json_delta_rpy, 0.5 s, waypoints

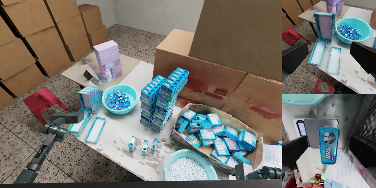R 224 -525 131, -1 0 -100, 92 -38 -1, 80. L 604 413 319, 75 1 -66, -1 -100 -3, 80. Base. Camera 106 -1 1047, 67 -1 -75, -1 -100 0

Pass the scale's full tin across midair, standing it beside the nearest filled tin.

{"right": {"position": {"x": -2.0, "y": 3.7, "z": -11.5}, "rotation": {"roll": -0.3, "pitch": 0.0, "yaw": 0.3}, "grip": 0.94}, "left": {"position": {"x": 0.0, "y": 0.0, "z": -0.1}}, "base": {"forward": -0.1, "left": 0.0, "turn_left": 0.0}}
